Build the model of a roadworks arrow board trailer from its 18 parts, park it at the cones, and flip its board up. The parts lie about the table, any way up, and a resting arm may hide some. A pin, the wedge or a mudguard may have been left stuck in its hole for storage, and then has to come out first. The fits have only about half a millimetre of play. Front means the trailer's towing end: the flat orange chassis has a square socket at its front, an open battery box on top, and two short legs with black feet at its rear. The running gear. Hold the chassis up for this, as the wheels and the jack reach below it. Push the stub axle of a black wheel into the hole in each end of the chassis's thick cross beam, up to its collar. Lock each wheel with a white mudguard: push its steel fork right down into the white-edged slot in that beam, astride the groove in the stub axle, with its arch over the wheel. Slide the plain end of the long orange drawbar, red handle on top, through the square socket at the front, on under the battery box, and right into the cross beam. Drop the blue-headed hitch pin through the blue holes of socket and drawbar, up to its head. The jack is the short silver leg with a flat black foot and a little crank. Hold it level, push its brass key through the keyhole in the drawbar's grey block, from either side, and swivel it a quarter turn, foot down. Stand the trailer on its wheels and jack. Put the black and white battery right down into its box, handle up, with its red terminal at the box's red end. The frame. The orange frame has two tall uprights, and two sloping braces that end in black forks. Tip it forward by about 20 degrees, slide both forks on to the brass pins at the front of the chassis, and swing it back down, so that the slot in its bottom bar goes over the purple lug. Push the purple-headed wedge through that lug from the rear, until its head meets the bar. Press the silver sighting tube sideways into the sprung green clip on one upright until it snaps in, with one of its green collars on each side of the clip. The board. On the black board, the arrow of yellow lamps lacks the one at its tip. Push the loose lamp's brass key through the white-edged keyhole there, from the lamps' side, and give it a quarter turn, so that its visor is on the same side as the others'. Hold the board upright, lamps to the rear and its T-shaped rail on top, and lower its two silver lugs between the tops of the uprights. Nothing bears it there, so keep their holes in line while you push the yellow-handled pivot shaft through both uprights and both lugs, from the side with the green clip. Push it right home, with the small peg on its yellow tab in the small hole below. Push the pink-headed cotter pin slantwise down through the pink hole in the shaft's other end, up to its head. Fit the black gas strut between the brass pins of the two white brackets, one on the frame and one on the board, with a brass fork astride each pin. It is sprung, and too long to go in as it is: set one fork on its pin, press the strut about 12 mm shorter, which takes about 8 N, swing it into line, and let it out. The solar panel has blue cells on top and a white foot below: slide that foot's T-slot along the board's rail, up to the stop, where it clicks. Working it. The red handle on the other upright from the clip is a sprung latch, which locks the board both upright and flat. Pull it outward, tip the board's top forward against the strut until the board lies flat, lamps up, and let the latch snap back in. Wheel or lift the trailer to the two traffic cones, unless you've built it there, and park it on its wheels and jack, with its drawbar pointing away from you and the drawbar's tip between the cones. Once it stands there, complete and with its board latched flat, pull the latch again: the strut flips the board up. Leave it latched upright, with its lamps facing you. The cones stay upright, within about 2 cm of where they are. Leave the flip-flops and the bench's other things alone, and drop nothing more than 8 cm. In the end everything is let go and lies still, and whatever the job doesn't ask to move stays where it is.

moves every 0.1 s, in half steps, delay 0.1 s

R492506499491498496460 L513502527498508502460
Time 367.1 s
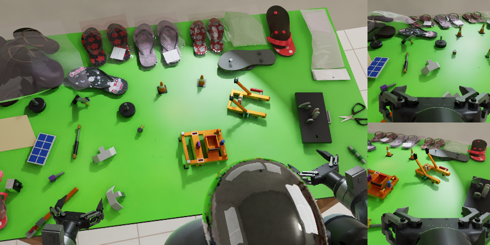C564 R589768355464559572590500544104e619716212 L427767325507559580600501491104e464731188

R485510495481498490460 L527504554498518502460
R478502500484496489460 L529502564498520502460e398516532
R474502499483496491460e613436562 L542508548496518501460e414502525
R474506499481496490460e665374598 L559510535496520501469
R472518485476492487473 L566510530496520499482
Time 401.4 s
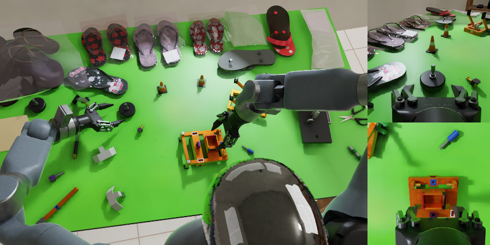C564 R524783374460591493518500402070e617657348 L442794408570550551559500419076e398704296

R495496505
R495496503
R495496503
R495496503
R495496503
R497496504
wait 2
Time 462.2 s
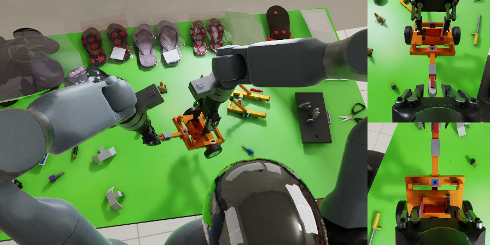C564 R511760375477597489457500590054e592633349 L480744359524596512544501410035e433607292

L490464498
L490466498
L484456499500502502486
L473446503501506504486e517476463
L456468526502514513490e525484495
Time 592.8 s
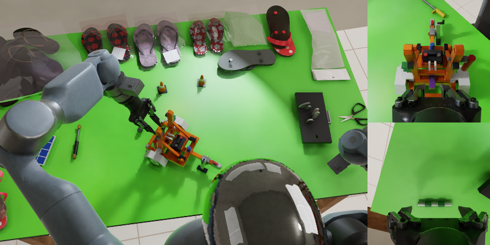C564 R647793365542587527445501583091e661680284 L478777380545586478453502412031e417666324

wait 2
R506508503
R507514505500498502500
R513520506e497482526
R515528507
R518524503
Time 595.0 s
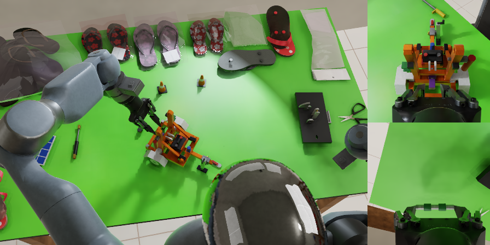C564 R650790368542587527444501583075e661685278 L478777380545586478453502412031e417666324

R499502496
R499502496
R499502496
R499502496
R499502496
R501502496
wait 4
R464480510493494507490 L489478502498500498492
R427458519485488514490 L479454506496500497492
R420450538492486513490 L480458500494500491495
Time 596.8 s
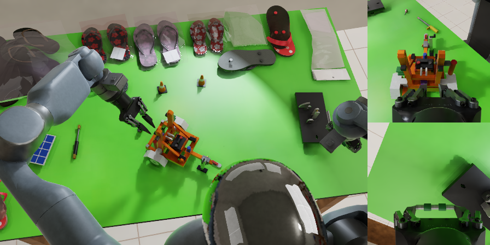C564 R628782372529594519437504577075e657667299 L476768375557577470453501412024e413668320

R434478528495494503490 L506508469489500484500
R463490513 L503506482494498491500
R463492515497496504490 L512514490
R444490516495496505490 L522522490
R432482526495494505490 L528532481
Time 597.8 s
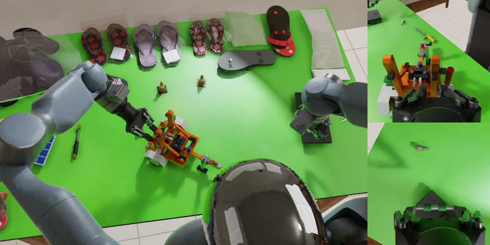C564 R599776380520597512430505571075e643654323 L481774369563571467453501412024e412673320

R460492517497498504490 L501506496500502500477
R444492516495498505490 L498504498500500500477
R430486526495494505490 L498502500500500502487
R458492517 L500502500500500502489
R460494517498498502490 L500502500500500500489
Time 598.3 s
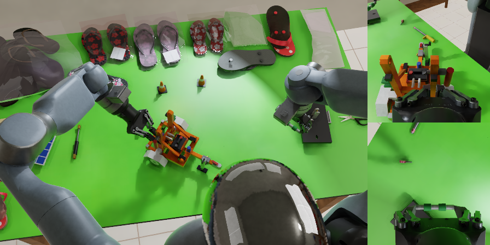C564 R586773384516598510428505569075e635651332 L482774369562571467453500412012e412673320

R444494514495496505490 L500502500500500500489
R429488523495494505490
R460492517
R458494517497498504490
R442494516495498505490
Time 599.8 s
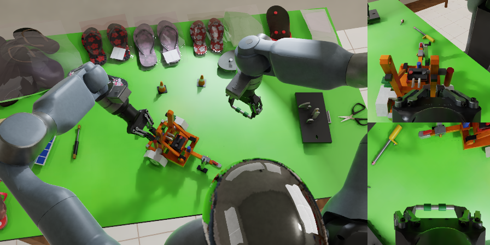C564 R544769394504600497420505560075e608652351 L482774369562571467453500412012e412673320

R456496516497498504490
R440496515495496505490
R423494518495494507490
R455496514
R457498514497498504490
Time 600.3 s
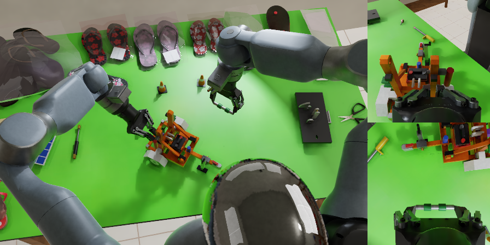C564 R531768397500600494418504557075e597655356 L482774369562571467453500412012e412673320

R441496513493498505490
R424496514493496507490
R457498514
R455500512497498504490
R439500511493496507490e443510510
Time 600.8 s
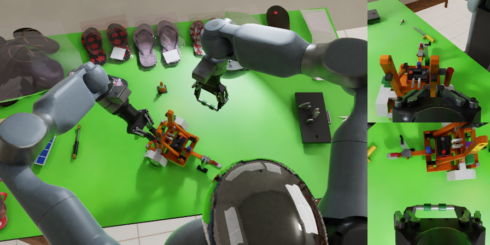C564 R518767399497599488416504554075e587658359 L482774369562571467453500412012e412673320

R421500512492494509490e431516512
R460500517
R458506506495496505490
R447510500493494507490
R440512497492494509490
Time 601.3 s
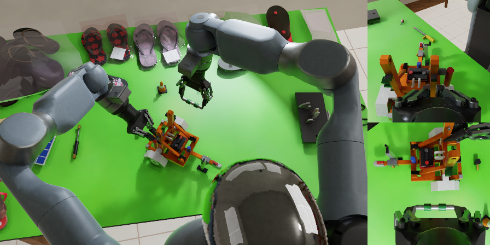C564 R503769400492598482413502549075e576662361 L482774369562571467453500412012e412673320

R455508502495496507490
R475504505
R483502493
R485500483
R484500479498500502490
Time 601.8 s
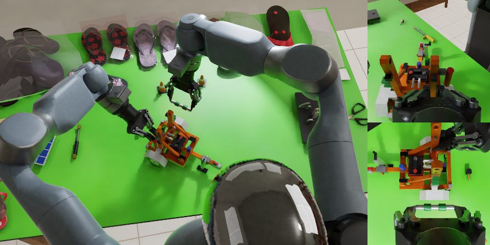C564 R497771398489597479412501548075e571666361 L482774369562571467453500412012e412673320

R486498485
R488498488
R488498488
R490496490
R489496492
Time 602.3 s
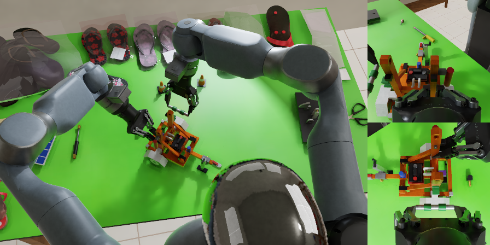C564 R495771395489597478412501548075e571666361 L482774369562571467453500412012e412673320

R490496490
R491496494
R494496499
R496496501
R496496501
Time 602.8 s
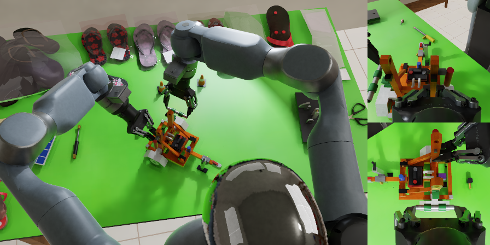C564 R494771394489597478412501548075e571665361 L482774369562571467453500412012e412673320

R496496501
R496496501
R496496501
R496498501
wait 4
R497500495
R496500491
R495498485
R494498487
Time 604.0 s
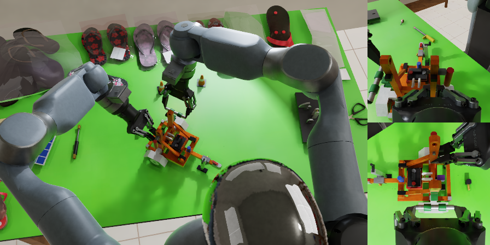C564 R493771392489597478412500548075e570665361 L482774369562571467453500412012e412673320

R495498485
R495500485
R494500487
R496500491
R496498491
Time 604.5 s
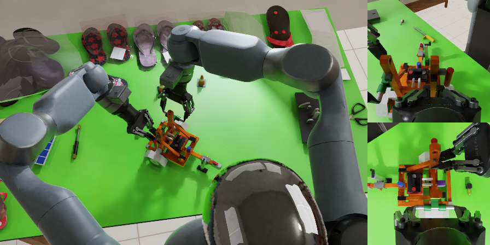C564 R491771390489597479412501548075e571665361 L482774369562571467453500412012e412673320

R494498487e510508502
R492498486e510508502
R493500484
R496500491
R497500493
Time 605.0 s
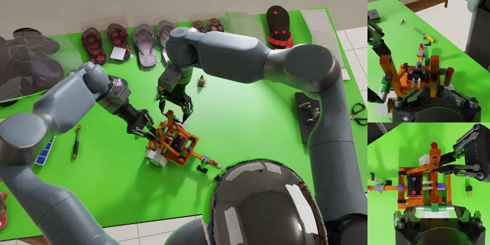C564 R491771388489597479412501548075e571665361 L482774369562571467453500412012e412673320

R497500493
R497500493
R497500493
R497500493
R497500493
R497500493
R497500493
R497500495
R497500495
R497500495
R497500495
R497500495500498502518 L500502500500500500514
R497500495500498502518 L500502500500500500514
R499500496500500500516 L500500500500500500512
R505502505500502498506
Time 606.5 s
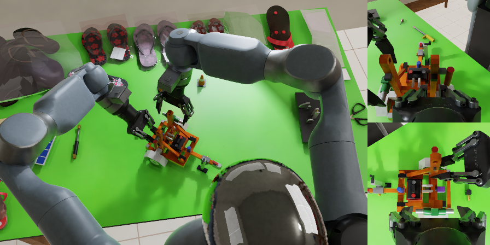C564 R489770386488597478412500547092e572665361 L482775368562571467453500412025e412674320

R505502507
R506502509
R506502509
R507502507
R507502507
R507502507
R507502507
R507502507
R505502507
R505502505
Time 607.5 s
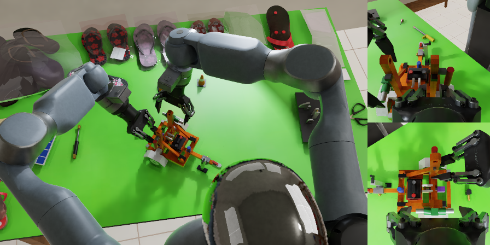C564 R490770387488597478412500547093e572665361 L482775369562571467452500412025e412673320

R504502503
R504502503
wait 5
R502492502 L496494501
R502484502 L491488504
R499470506 L484472511
R499460506 L479460516
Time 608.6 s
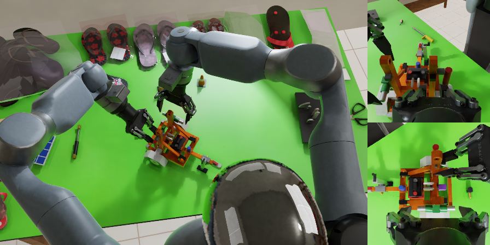C564 R491768388489597478412501548093e573664361 L480772368562571466452500412025e412672320

R499458508 L476456522
R499460506 L474458520
R528476505499508504460 L484476511
R555492508499516506460 L495492507
R572502505497520506460
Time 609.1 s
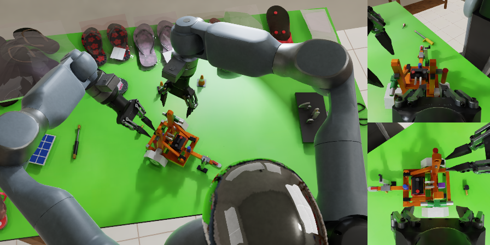C564 R497762390486597479415499553064e579661360 L475764372562571467453500412025e411670319

R542500496497510504470
R543498498497508504482
R553498500499512504491
R572500507499518504500e568482482 Le507490505
R543498500497508504500e539484487 Le507488505
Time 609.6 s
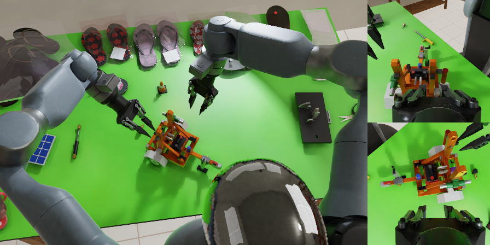C564 R512763391480596479423498564034e596660357 L476764372563570467453501412025e411669319

R545498500498508502500
R555498502499512504500
R572500507499516504500
R545498500500508502500
R542498502499508504500
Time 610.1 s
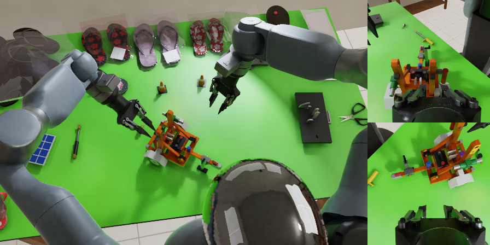C564 R527763392476595480430497571034e609658353 L475764372562571467452500412025e412668319

R554498504499512504500
R572500507497516504500
R540498501499508504500
R542498502499508504500
R554498504499510504500
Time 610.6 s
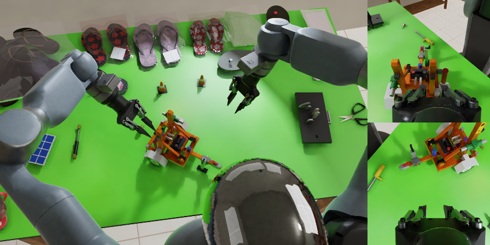C564 R540764393471594481437496578034e620659347 L475764372562571467452500412025e412668319

R572502507497516504500 Le506490503
R542500502498510502500 Le505490505
R542498502500508502500
R554496506499510504500
R572502507499514504500
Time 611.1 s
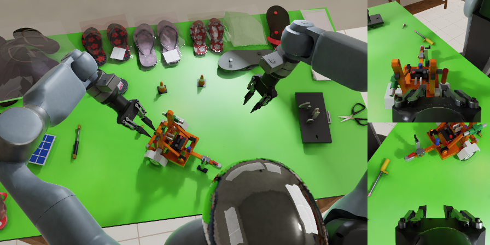C564 R556764394467593483446497584034e629661340 L475764372562571467452500412025e413667320

R546500506500510502500
R545498508500510502500
R555498508499512504500
R573502510499516504500
R546500506499510504500
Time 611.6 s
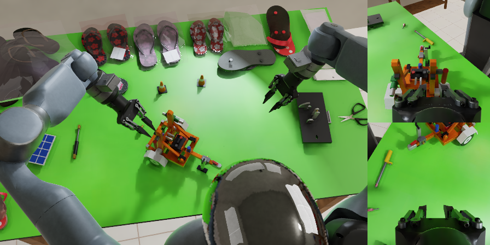C564 R571766395463592485456497590034e637662333 L475764372562571467452500412025e413667320

R543498508499510504500
R555500508499512504500
R573504510497516504500
R546502506497510504500
R546504506500510502500
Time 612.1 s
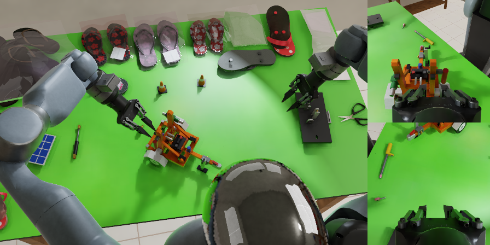C564 R585766397460591488466497594034e643664327 L475764372562571467452500412025e413667320

R558506507499514504500e513498482
R574508508497518504500e514500480
R549502511500510502500
R545500510502510502500
R557506509499514504500
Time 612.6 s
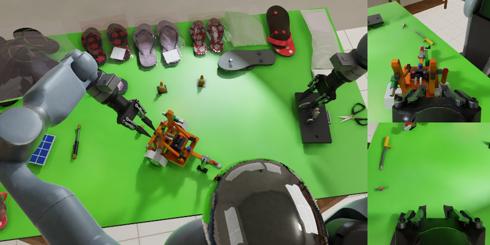C564 R598768399456590491475497597034e645665324 L475764372562571467452500412025e413667320

R574512508497518506500
R550508507498512502500
R548510507500512502500
R550510507499514504500
R558514507497516504500
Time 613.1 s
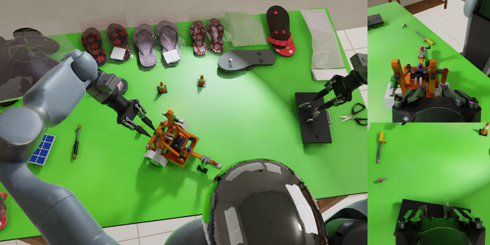C564 R613770400453588495488499599034e647667322 L475764372562571467452500412025e413667320

R544510506500512502500
R529508505500508502500
R515512505500506502500e494498509
R509518504500506502500e492498511
R505514507500504502500
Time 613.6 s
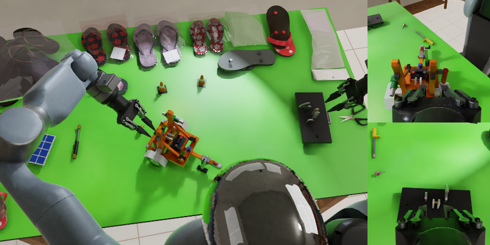C564 R620774400451587498496500600034e647669322 L475764372562571467452500412025e413667320

R505512507500504500500
R501512504
R499510504500504502500
R501510504
R503510505
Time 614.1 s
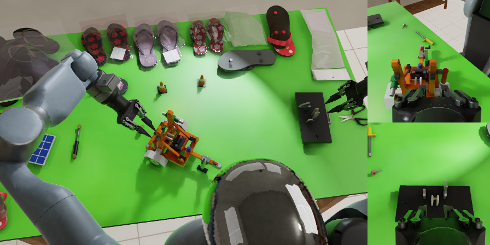C564 R622777401450587499499501600034e646670323 L475764372562571467452500412025e413667320

R499506506502502500500
R495502505
R496498501
hold
hold
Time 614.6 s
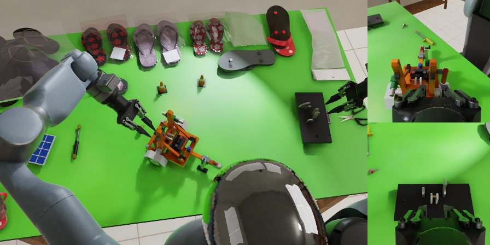C564 R622778401450587500500500600034e646670323 L475764372562571467452500412025e413667320

R496498501
R496498501
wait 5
R492516501
R482530501
R474540495
R472540497
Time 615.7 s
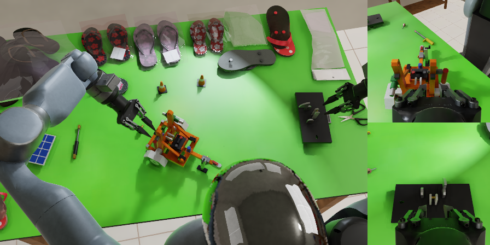C564 R619783402450587501501499600034e645672324 L475764372562571467452500412025e413667320

R474542495
R474542497
R478530496
R486520497
R494510499498500500466
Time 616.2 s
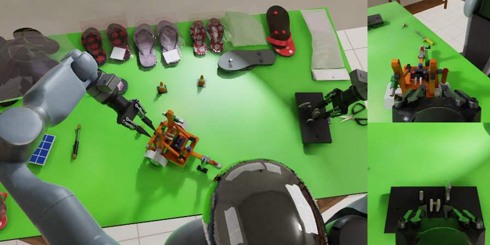C564 R615791402450587501501500600034e643674327 L475764372562571467452500412025e413667320

R496504499498500500466
R500500500500500500478
R500502500500500500483
R498502500500500500483
R498502500500500500483
R500492500
R500484498
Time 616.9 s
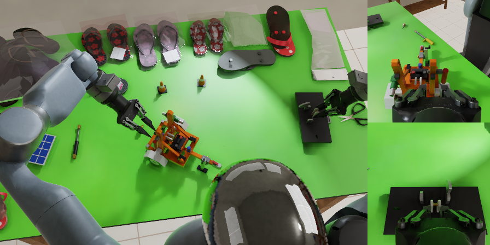C564 R614791401450587500501500600018e644673327 L475764372562571467452500412025e413667320

R498460500
R496440501
R495456505
R493484505
R496498499
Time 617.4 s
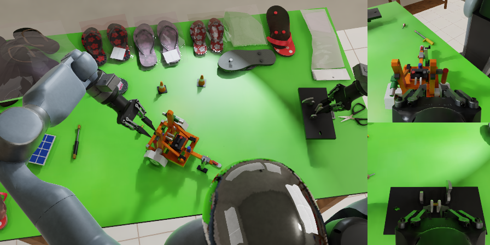C564 R614783401450587500501500600018e646670324 L475764372562571467452500412025e412667319

hold
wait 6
R476486489508486499490 L478496498502500500500
R456472475515472497490 L456492494506500501500
R439466466516470499490 L467478500518502501500
R436466464514472501490 L495466507528504501500
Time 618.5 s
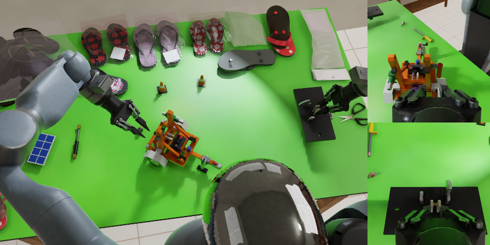C564 R608778398452588500486492599018e648668319 L469763372562573472453506412025e409665315

R451476470510480500490 L510466502522506500500
R450474474510480500490 L513472498520506500500e472490464
R447470470513476498490 L516472501524508500500e467496457
R450470474513478498490 L520468504521506498500
R448470474512478500490 L524468502523508498500
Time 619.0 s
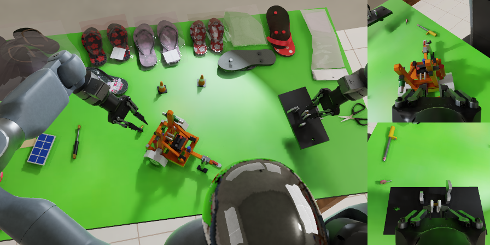C564 R596771390454589500466483592018e653667311 L471755374560578485449524418025e401660306

R445468469513478498490 L522472504527508499500
R446470472510480500490 L524470502523508498500
R445468469510478500490 L528474501520510500500e480512474
R447468466513476498490 L529474505524510500500e480518474
R447470470513478498490 L532476504521508498500
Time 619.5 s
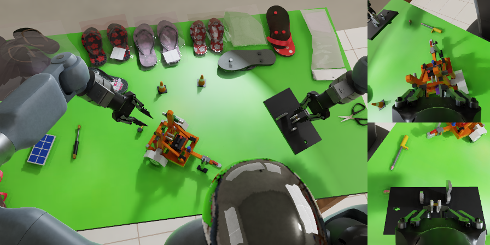C564 R584764382456590500449474582018e655667306 L476749376559580499443541429025e397659299

R447470470513478498490 L531478500521510498500
R445468467513476498490 L531476506525512498500
R449470470510478500490 L530478504523510498500
R451470470511478498490 L532480502521510498500e489520484
R447468468513476496490 L534480502523512496500e486524485
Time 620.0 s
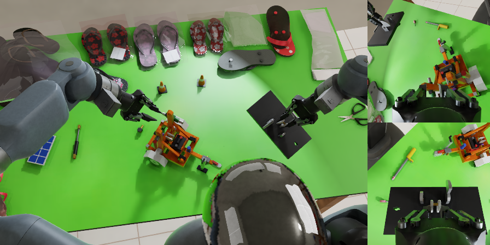C564 R572757375458591501433468567018e656667304 L482744378560579510438555443025e394661294

R449470470513480498490 L534484502521512496500
R449472468513478498490 L533488500521512496500
R447470468513474498490 L536486501523514494500
R452472473513478498490 L531488498517512495500
R452472473513478498490 L531490498517512495500
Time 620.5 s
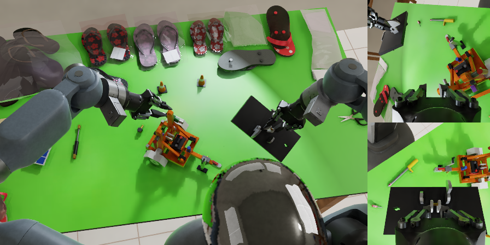C564 R559749368459591503421463549018e655665305 L490741379565573519436567462025e392665291

R445468467514474499490 L533488500524516492500
R456474475513478498490 L527492495518514493500e493528493
R458476474513476498490 L528492493516516491500e495530495
R453472471515470497490 L536488494521520486500
R463480479511480498490 L534490494521524486500
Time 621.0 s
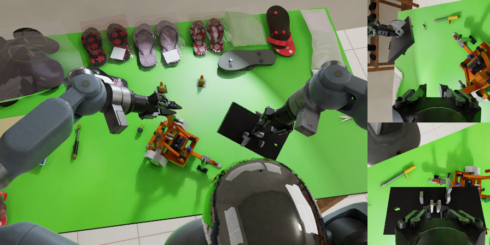C564 R548742361460592505412460525018e654662308 L498738379574563522438577486025e391670291

R487494494504494499490 L531488496521526486500
L532486502519526485500
L533488500517526487500
L536488503516528489500
L536488503518530493500e541432563
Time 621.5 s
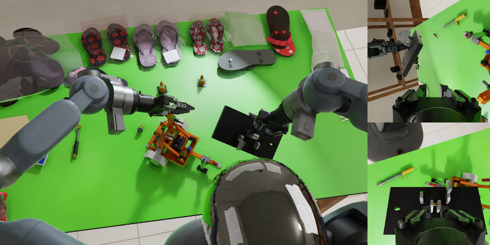C564 R546741360460592506411460522018e653661309 L508735377586549510450585515025e395673298

L540490503517530495500
L544492502515530495500
L551494497514530492500e548488562
L555494498514530492500
L551496497513528494500
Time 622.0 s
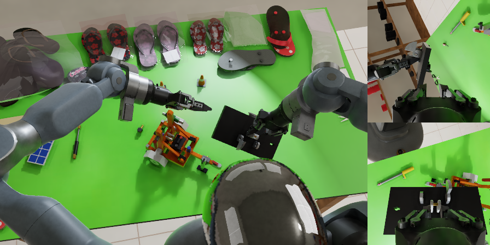C564 R546741360460592506411460522018e653661309 L521732376590544491463584541025e406665312

L547494497511524494500
L539494497509518496500e547478541
L524496500505510497500e540464528
R494496499 L523500494502508498500
R494496499 L528500491503506496500
